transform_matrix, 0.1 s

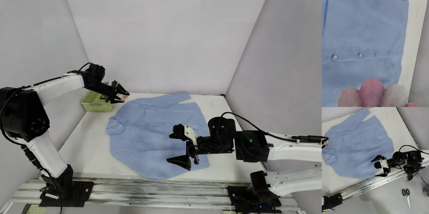R 85 -37 230, 13 92 -38, -99 13 -3, 93. L 401 212 217, 29 -72 -63, 15 -62 77, 53. Camera -172 4 652, 75 1 -66, 2 -100 2
right matrix: -0.025 -0.992 0.126 0.085 -0.380 0.126 0.916 -0.037 -0.925 -0.025 -0.380 0.230; gripper: 0.093
left matrix: 0.945 0.145 0.294 0.401 0.319 -0.616 -0.720 0.212 0.077 0.774 -0.628 0.217; gripper: 0.053

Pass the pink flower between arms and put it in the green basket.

right matrix: 0.075 -0.994 0.080 0.060 -0.496 0.033 0.868 -0.045 -0.865 -0.105 -0.491 0.216
left matrix: 0.945 0.148 0.291 0.409 0.301 -0.741 -0.601 0.247 0.126 0.655 -0.745 0.199; gripper: 0.048
